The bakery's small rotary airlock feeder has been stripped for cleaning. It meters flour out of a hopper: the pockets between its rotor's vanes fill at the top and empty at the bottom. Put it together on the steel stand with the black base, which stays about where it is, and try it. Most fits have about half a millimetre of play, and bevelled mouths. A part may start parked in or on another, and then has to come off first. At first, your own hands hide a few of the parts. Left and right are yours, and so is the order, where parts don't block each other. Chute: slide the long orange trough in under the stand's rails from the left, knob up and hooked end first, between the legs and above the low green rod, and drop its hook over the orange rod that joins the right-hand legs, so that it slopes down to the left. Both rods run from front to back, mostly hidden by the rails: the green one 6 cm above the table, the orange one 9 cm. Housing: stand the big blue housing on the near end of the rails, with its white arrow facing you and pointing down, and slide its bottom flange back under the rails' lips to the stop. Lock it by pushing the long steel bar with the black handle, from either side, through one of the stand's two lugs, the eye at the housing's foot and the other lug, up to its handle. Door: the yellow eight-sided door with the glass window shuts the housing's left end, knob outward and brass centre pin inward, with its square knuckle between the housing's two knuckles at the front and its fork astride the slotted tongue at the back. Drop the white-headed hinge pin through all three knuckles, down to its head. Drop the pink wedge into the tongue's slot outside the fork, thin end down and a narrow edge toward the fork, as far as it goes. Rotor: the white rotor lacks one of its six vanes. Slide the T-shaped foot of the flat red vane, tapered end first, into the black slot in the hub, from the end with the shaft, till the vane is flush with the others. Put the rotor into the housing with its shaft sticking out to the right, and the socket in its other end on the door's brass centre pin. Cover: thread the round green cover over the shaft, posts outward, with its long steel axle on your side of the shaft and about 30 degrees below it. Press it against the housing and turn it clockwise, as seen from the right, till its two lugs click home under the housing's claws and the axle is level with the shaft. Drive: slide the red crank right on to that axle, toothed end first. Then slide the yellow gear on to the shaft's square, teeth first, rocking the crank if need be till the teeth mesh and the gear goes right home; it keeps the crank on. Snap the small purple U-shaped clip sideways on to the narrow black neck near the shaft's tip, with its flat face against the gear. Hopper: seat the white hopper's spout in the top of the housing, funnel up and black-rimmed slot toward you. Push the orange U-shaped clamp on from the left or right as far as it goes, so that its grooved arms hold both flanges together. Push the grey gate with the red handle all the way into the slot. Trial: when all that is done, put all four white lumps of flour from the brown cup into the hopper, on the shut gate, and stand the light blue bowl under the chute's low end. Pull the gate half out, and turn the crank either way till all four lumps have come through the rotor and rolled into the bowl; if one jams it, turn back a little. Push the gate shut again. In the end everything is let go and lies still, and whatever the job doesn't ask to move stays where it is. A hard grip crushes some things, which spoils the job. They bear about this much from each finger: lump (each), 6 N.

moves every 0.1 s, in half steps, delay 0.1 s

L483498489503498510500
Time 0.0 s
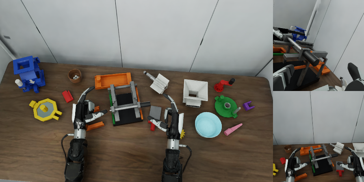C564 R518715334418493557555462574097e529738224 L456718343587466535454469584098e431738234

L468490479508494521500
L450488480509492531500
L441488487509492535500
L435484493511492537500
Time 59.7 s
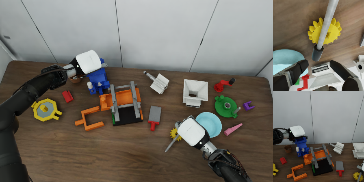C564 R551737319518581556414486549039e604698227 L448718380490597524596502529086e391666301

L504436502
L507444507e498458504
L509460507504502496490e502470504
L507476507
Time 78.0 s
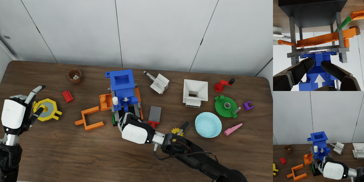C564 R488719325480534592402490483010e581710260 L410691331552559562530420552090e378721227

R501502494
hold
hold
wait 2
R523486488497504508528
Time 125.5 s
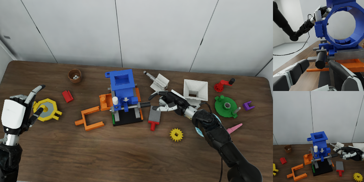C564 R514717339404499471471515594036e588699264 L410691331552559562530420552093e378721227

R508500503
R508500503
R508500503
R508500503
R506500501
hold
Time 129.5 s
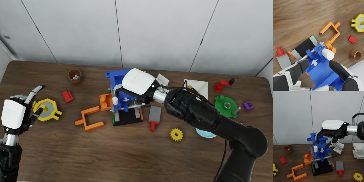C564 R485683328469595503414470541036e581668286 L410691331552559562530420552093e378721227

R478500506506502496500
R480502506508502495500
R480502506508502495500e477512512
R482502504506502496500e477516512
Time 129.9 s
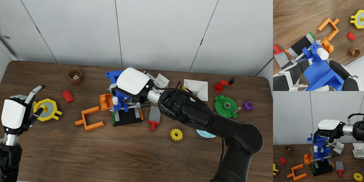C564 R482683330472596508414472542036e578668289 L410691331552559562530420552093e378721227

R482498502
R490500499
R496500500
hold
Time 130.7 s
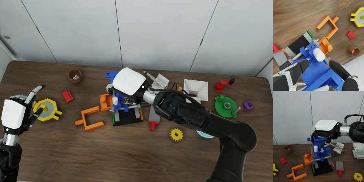C564 R480685330474596511414472542036e575670290 L410691331552559562530420552093e378721227

R486538505
R490530505e484542497
R492522503e484542497
R492520501
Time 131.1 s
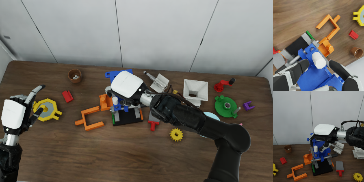C564 R478691331474596511414472543036e573675290 L410691331552559562530420552093e378721227

R494518501
R496512500498502500463
R498506500498500500463e494514499
R498500500500500500486e494510499
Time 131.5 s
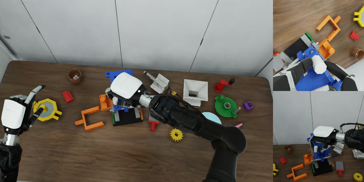C564 R477693331474596510414472543019e571679290 L410691331552559562530420552093e378721227

R498502500500500500486
R498502500500500500486
R498486500
R498470500
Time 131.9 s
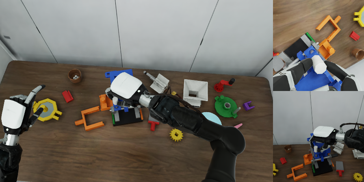C564 R477693331474596509414473543019e571680290 L410691331552559562530420552093e378721227

R498462500
R498454502e489494507
R500454502e487498507
R498456500
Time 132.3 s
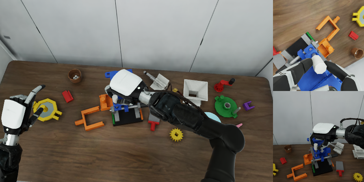C564 R477688331475596509414474544019e570678291 L410691331552559562530420552093e378721227

R498458500
R498456502
R498468502e491494507
R500484502e492504503
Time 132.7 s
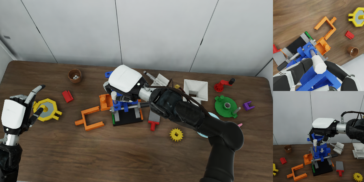C564 R477681331475596510414473543019e568675292 L410691331552559562530420552093e378721227

R498492500
hold
hold
hold
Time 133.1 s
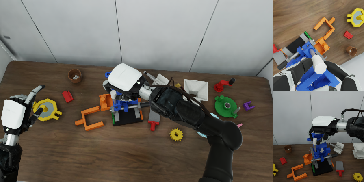C564 R477679331474596509414473543019e567675293 L410691331552559562530420552093e378721227

L487526511488498501460
L476550524476498502460
L474550524476498502469
L472546528476498502486
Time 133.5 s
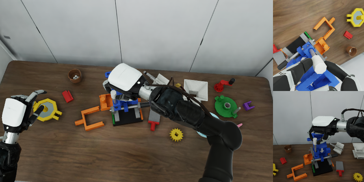C564 R477679331474596509414473543019e567675293 L407698333551565556530426560051e376720228

L473550536474498500500
L471546537476496500500
L471546535476496500500
L469552535472498498500
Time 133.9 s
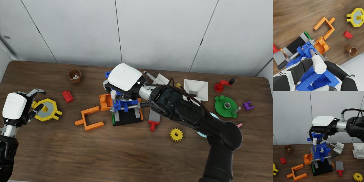C564 R477679331474596509414473543019e567675293 L401707339550574545529437572040e373717232

L472542528476498498500
L468542527474498498500
L466548527470500499500
L474534520480498500500
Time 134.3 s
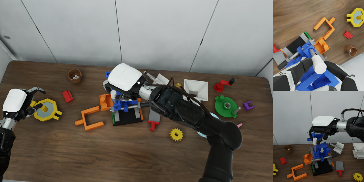C564 R477679331474596509414473543019e567675293 L396718343551581530528452583040e370713237

L475532516478498498500
L473544516469500495500
L463548515465500495500
L465538513467500495500
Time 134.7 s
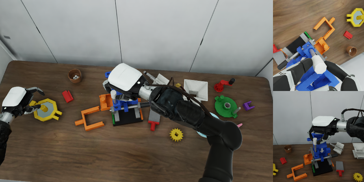C564 R477679331474596509414473543019e567675293 L390727346553583514526468591040e368709243

L477520510480500496500
L482514506482500496500
L488516501481502494500
L486514501482502496500
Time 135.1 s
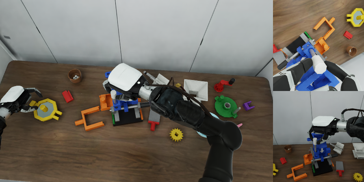C564 R477679331474596509414473543019e567675293 L385732346557582500524483596040e366706249

L488508503488502497500
L490504501490502497500
L494506499487502493500
L492506497485502493500
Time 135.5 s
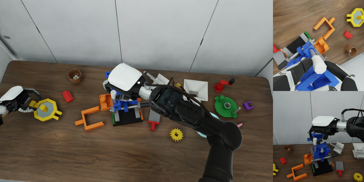C564 R477679331474596509414473543019e567675293 L383735346559580491525492597040e366703252

L492506497486500495500
L492502499488500495500
L498500500494502497500
hold
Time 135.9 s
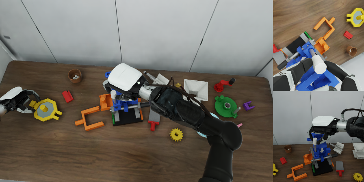C564 R477679331474596509414473543019e567675293 L381737345562577484525500597040e365701255

L502496502
L502496502
L502496502
L502496502
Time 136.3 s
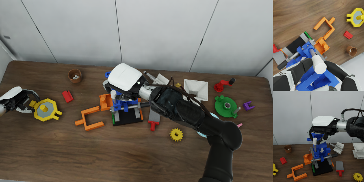C564 R477679331474596509414473543019e567675293 L381737345562576483525501597040e365701255

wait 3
L508512499
L518522496
L522528496
L524534494
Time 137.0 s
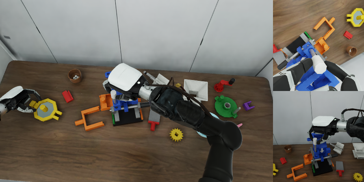C564 R477679331474596509414473543019e567675293 L383737345563576484526499597040e366701255

L515530493
L511524493
L508520495
L508518495
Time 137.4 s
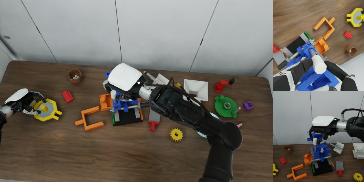C564 R477679331474596509414473543019e567675293 L387741344563576483527500596040e367704254

L506514496500496502463
L502510498500496502463
L498508498500498500483
L498508498498498500483
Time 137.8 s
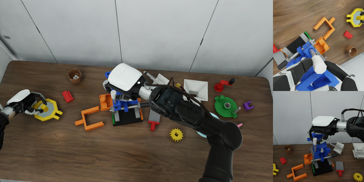C564 R477679331474596509414473543019e567675293 L388742344562577484526499597024e368705254

L498506498498498500483
L498486498
L498466498
L500452498
L496438504
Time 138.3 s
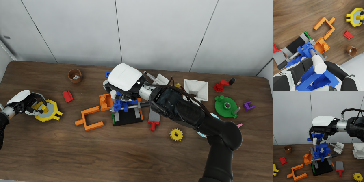C564 R477679331474596509414473543019e567675293 L388741343562576482525502597024e367705253

L497454506
L499474506
L500488504
L500490504
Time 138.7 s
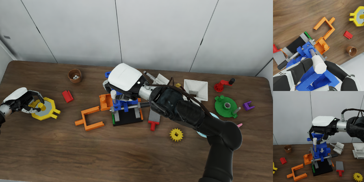C564 R477679331474596509414473543019e567675293 L388736343562577483525502597024e366703253

L500490504
L500490504
L500492504
L500492504
L500496502
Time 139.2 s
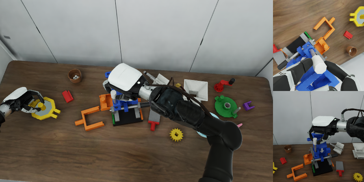C564 R477679331474596509414473543019e567675293 L388735343562576483525501597024e366702253

hold
hold
hold
L503494490507506513490
L508488481512514525490
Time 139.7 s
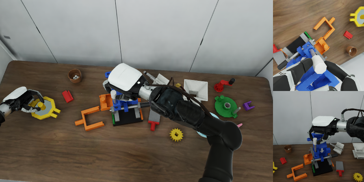C564 R477679331474596509414473543019e567675293 L388734343561577483526500597024e365702253

L511486483515518531490
L509490487515518533490
L513490491517520533490
L515488493517522531490
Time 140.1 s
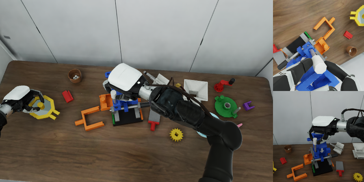C564 R477679331474596509414473543019e567675293 L390730342543589487536496593024e363700250

L517486492518522529490
L516484495518522529490
L518482494518522529490
L520480494520522528490
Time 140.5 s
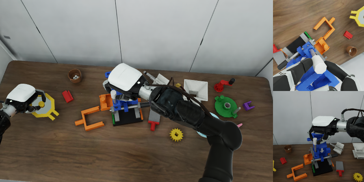C564 R477679331474596509414473543019e567675293 L392726342523597495549493587024e361698249

L522478494522522526490
L524480494522522524490
L524478496520522524490
L526476496522522524490
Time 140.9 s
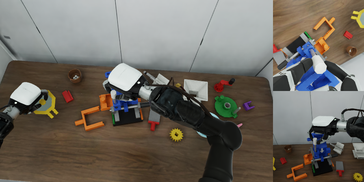C564 R477679331474596509414473543019e567675293 L396721342505600508562491578024e360696248

L526474498524524524490e486474495
L528472498524524522490e484468495
L526474496522524524490
L528472498522524522490
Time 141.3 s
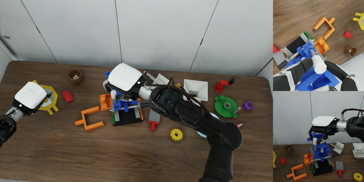C564 R477679331474596509414473543019e567675293 L400715342492596525575489566024e357692247

L532470497524524520490
L532466501526524520490e488470503
L534466499526524520490e484462505
L530468499526522520490
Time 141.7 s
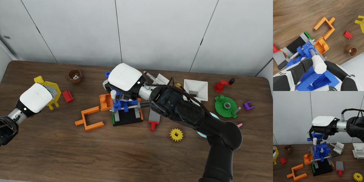C564 R477679331474596509414473543019e567675293 L406708342484589543586491551024e356688247

L530468499526522520490
L534468499526524518490e491470509
L536470497524526518490e491464511
L532470497524524520490
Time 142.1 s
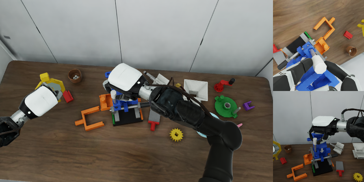C564 R477679331474596509414473543019e567675293 L412702342482577561593494535024e354683249

L532470495526524520490
L536474493524526518490
L535480491522526518490e495470514
L533482491524526520490e495466514
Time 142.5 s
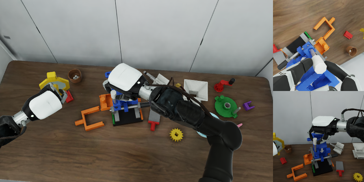C564 R477679331474596509414473543019e567675293 L419696341484562576598502518024e354680251

L531482491524526522490
L533484491522526520490
L531488489520524518490
L531492487520524520490
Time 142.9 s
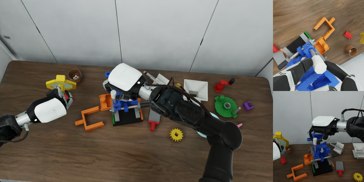C564 R477679331474596509414473543019e567675293 L426692339492547588599514501024e353675253

L529498487520526522490e499476516
L529500487520526522490e500472518
L523502488520526522490
L523500488518526521490
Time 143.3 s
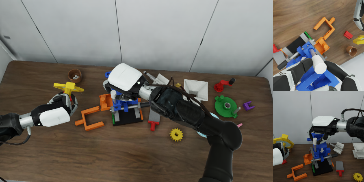C564 R477679331474596509414473543019e567675293 L432692336503534594594530486024e353672256

L521506490518526523490
L521510490518524523490
L519516490514524523490
L519518490514526525490e506482524
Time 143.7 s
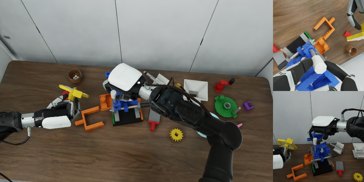C564 R477679331474596509414473543019e567675293 L436692333515523596585547475024e354670259

L515520493514524525490e508482525
L513518493516524525490
L512518497516524525490
L510520499516524527490
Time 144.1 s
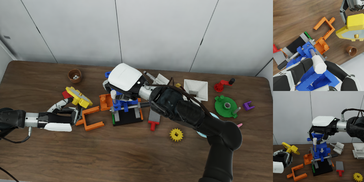C564 R477679331474596509414473543019e567675293 L438697331528518594569564467024e356668263

L510522501514524527490
L510520503514524525490
L509520507514524525490
L509520509514524527490e517474535
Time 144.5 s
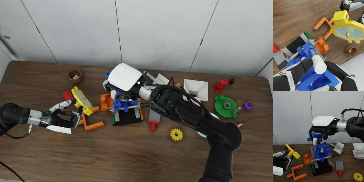C564 R477679331474596509414473543019e567675293 L439701330541515590549579464024e358667268

L507520515514522527490e519468539
L508516519516522529490
L510512525516522529490
L516510527516524527490
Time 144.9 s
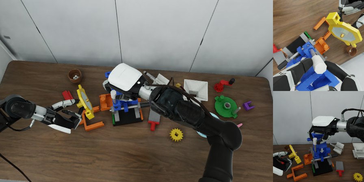C564 R477679331474596509414473543019e567675293 L440706333552516584527590467024e362663275

L525506536518524527490e539466553
L530502542520522524490e543456557
L521496530515514517490
L522490524511508509490
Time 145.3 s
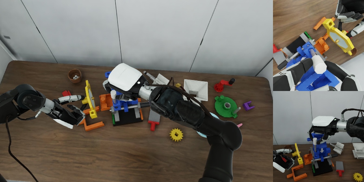C564 R477679331474596509414473543019e567675293 L444707338561516577506596474024e368658283

L524496522508508505490
L522496522509508507490
L522496520508506505490
L517496517508506505490
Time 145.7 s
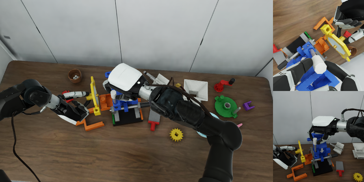C564 R477679331474596509414473543019e567675293 L448706341564515575502598479024e372654288

L513498515506504505490
L511498513504504504490
L513496515506504503490e521472514
L513498515506504503490e521466514
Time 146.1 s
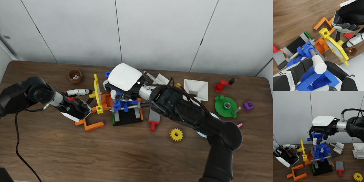C564 R477679331474596509414473543019e567675293 L451706344566514574499598482024e375650290

L507498511504504504490
L504498506
L500500504
hold
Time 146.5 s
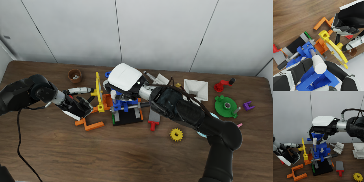C564 R477679331474596509414473543019e567675293 L452705345567514573497599484024e378646292

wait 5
L504498504
L510496505500498502490
L510496503
L510498501e519468508
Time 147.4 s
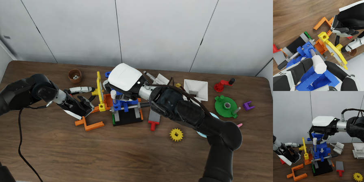C564 R477679331474596509414473543019e567675293 L453705346567513573497599485024e379646293

L512502501e521464508
L512500503
L510498501
L504498500
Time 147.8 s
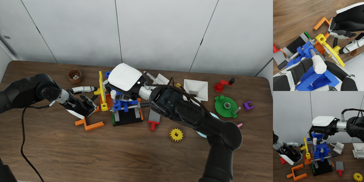C564 R477679331474596509414473543019e567675293 L455705346567514573496599485024e382642294

Le504490500
Le504490500
hold
hold
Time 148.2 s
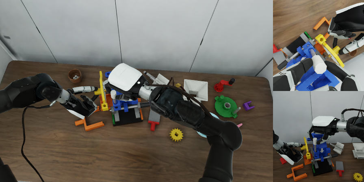C564 R477679331474596509414473543019e567675293 L455705346567514573496599485024e382640295

hold
L506500501
L510500501500502500490
L508500501
hold
